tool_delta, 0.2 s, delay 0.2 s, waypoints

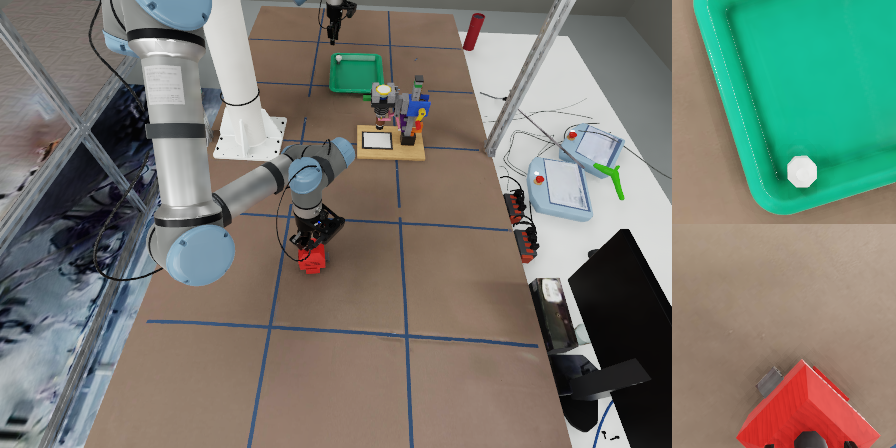R -65 885 539, 0 100 1, -63 1 -77, 47. L 3 886 1708, 0 100 0, -33 0 -94, 52. Camera 1005, 1 82 57, 100 -1 0

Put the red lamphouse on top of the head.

R500501506501500500501 L500500500500500499501
